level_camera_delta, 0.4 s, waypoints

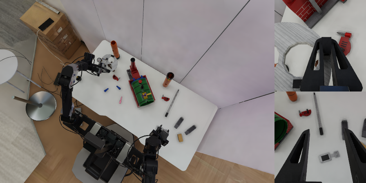R 159 976 32, 53 50 69, 79 1 -61, 45. L -233 1190 490, 88 48 -5, -28 43 -86, 12. Camera 1323, 0 97 26, 100 0 0

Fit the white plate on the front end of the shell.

R402437591540496503501 L618441410551533502488
